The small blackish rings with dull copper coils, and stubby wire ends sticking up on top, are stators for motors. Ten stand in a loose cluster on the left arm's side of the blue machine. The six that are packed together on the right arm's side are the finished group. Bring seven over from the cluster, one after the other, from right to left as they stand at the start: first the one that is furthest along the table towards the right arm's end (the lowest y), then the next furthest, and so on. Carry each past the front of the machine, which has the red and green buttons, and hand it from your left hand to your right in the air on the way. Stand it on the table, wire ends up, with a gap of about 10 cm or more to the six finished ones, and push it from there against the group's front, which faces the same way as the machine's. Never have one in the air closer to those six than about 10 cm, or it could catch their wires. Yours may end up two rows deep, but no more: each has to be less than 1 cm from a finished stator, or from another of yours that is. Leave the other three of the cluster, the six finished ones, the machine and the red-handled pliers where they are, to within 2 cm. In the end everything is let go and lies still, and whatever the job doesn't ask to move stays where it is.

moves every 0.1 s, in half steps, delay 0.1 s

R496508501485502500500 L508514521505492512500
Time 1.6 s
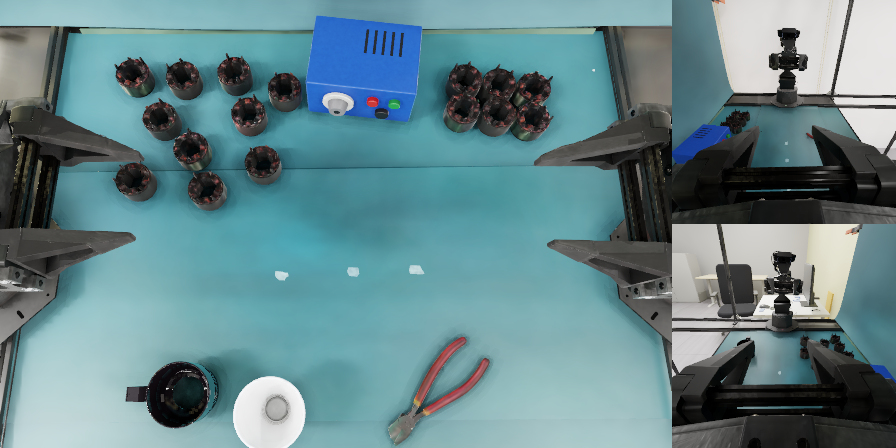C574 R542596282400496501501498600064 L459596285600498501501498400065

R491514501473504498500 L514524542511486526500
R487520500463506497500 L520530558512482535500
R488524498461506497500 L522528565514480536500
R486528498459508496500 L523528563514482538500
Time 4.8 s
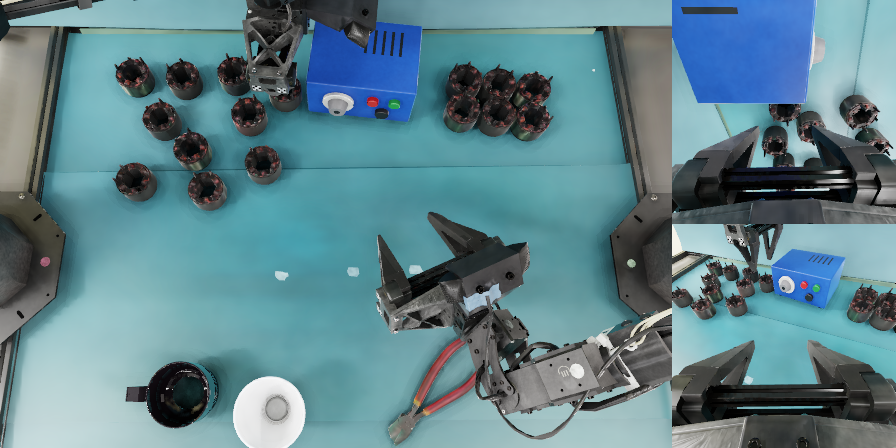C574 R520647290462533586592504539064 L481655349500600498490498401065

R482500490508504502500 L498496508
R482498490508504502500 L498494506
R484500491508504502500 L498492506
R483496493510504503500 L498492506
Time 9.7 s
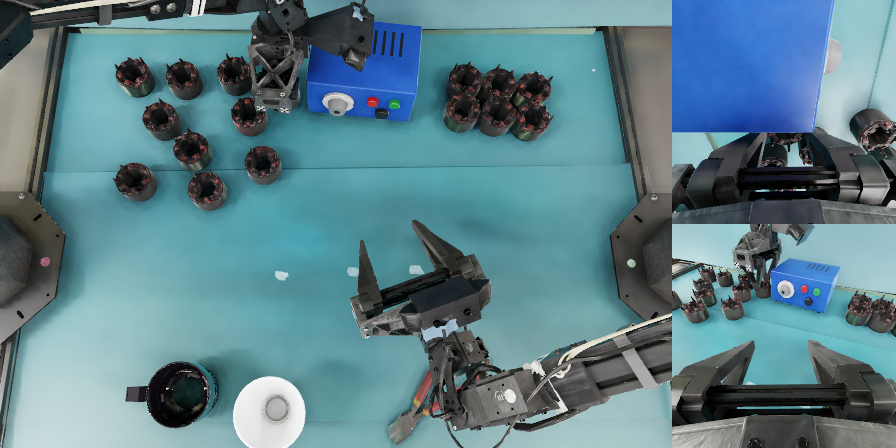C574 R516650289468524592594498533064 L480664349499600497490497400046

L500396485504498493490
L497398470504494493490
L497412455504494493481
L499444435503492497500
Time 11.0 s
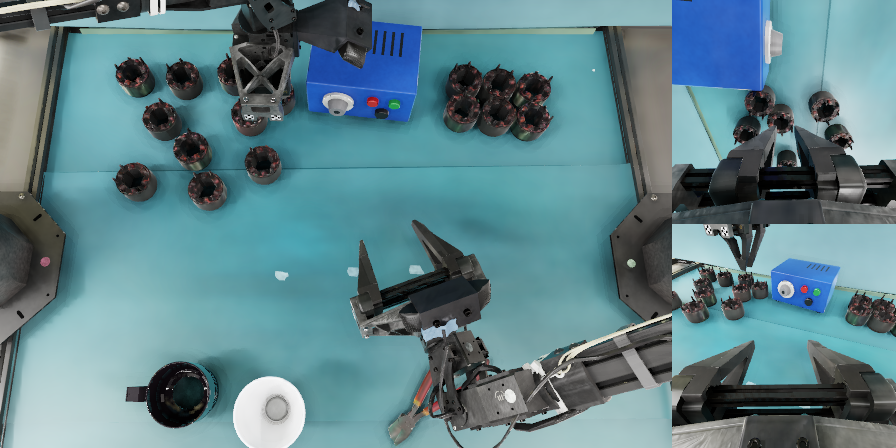C574 R516650289468524592594498533064 L479648337499600498498498400021

R500500500 L501492519501494498540
L500492527502490499529
L501494532502486499510
L498500535502484499500
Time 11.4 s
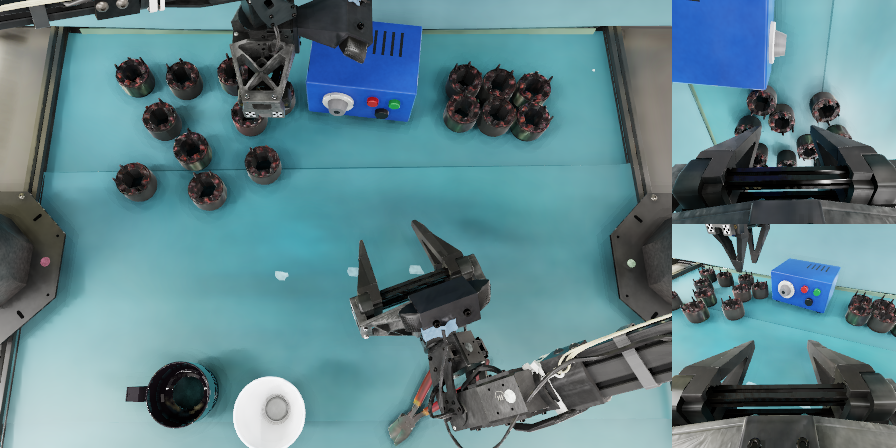C574 R516650289468524592594498533064 L479647338500600498501498400062

L500504535501482498500
L500508534501484498500
L500508534501484498500
L501512532501484498500
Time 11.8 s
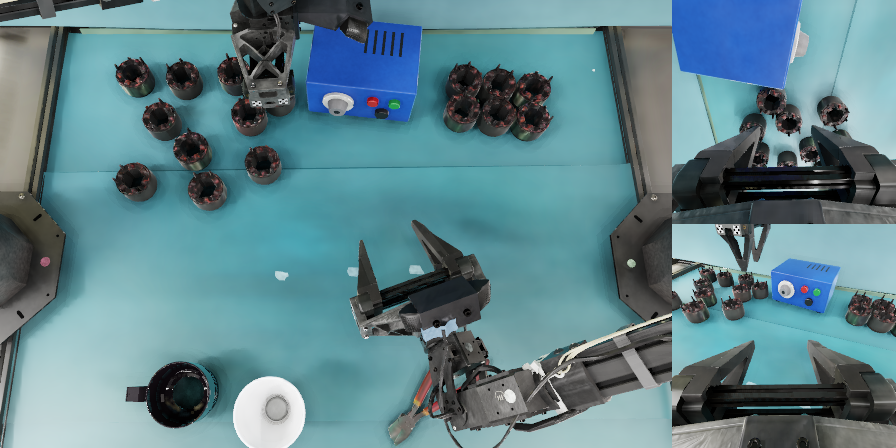C574 R516650289468524592594498533064 L479648342501600499510499400063

L501514530502482499500
R500498494 L501516525502484499500
R500496487 L502514521501486498500
R498494485 L500514521501488498500
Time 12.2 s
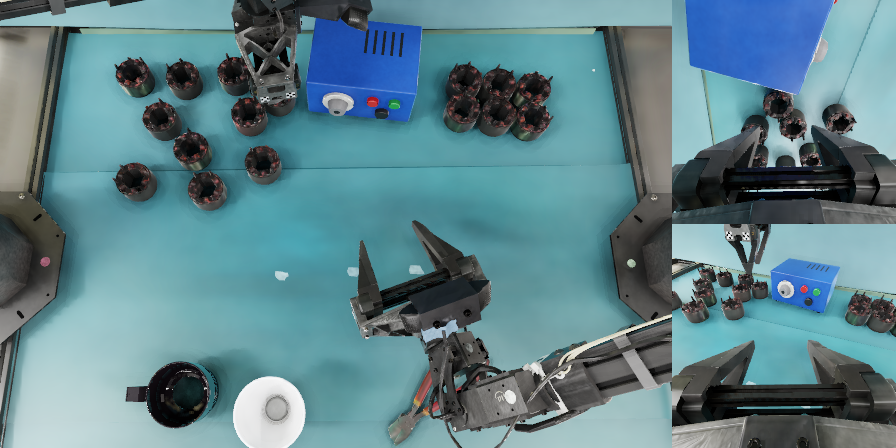C574 R516650288468524592594498533064 L479651345501600499520499402063

R499494483 L501512519502492499500
R498494485 L500512515501492498500
R497494482 L499516510500494500500
R498496487 L497514511
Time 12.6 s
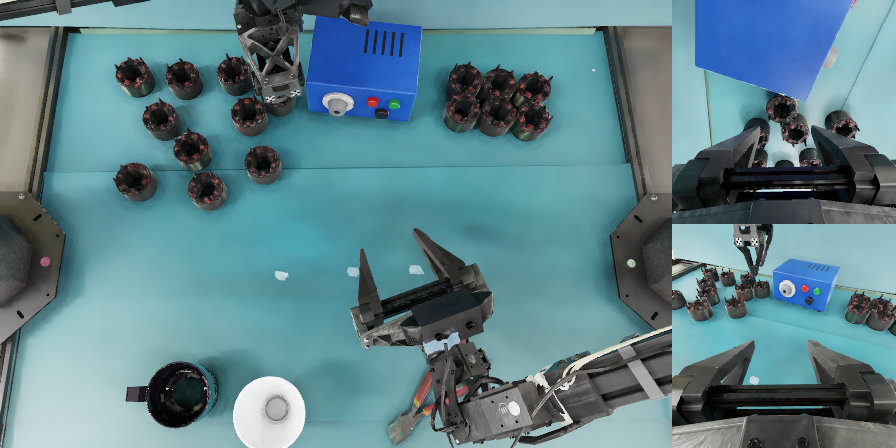C574 R516649286468524592594498533064 L479652346502600500523499403063

R498498493 L495510509
L493506508
L493506510
L493506508
L493506508
L495504509
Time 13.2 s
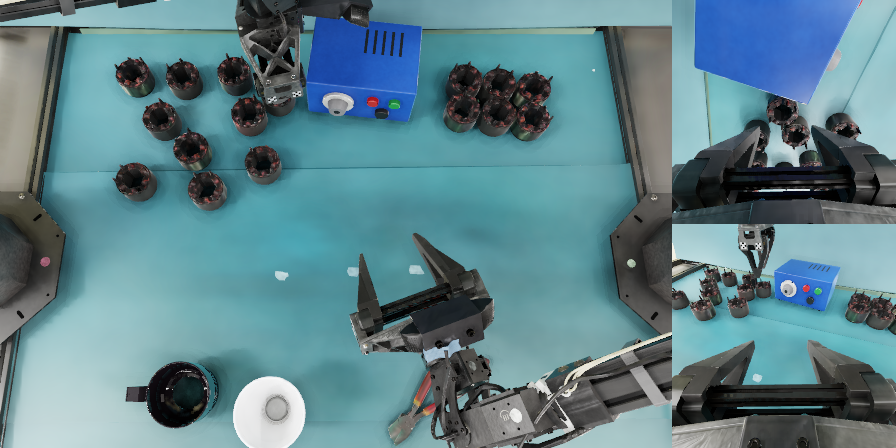C574 R515648284468524592594498533064 L479653347502600500524499403063

L496502505
hold
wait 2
L500518500
L502530501
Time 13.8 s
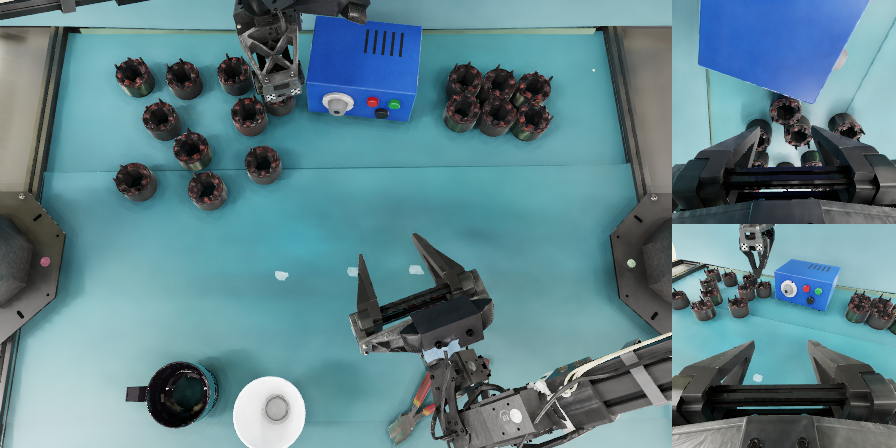C574 R515648284468524592594498533064 L479654348502600500525499403063

L500528500
L500526500
L499522502
L501522498
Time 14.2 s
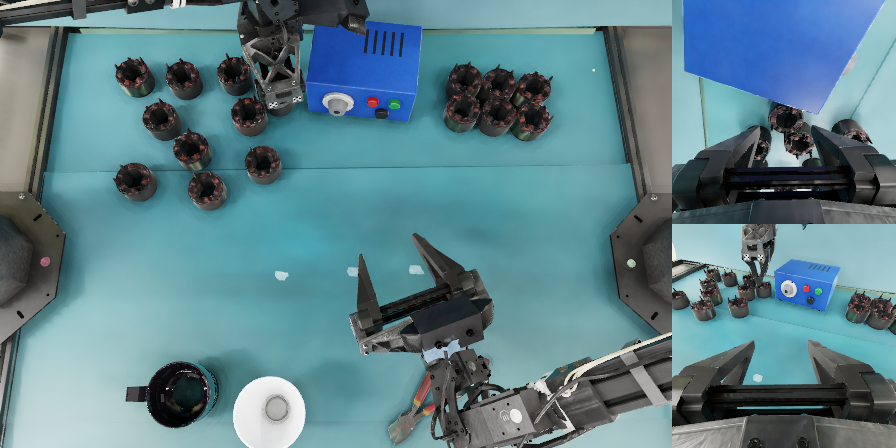C574 R515648284468524592594498533064 L479659348502600500525499403063

L500518500
L500518500
L500516500
L500516500
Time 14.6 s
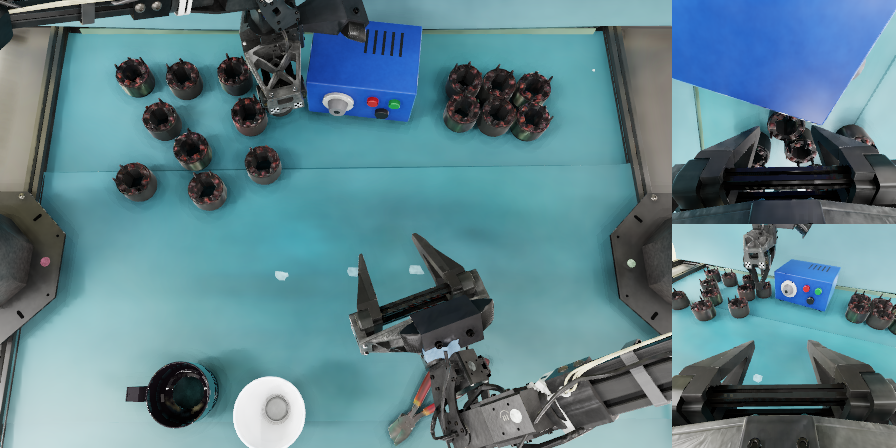C574 R515648284468524592594498533064 L479663348502600500525499403063

L500512500
L500506500
hold
hold
